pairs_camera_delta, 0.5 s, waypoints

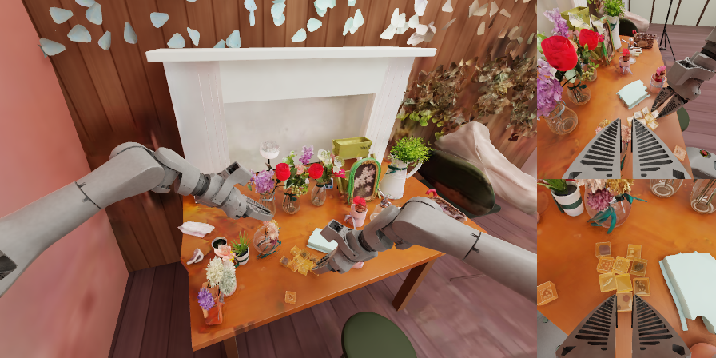R 171 304 746, -37 58 73, 63 -42 65, 25. L -4 112 685, 67 40 63, 42 49 -76, 17. Base. Camera 681, 0 -84 -54

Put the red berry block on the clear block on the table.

R: position x=+0 y=+0 z=+0 grip=-8 | L: position x=+0 y=+0 z=+0 rotation rx=+0.0 ry=+0.0 rz=+0.0 grip=+1 | base forward=+0 left=+0 turn_left=+0.0
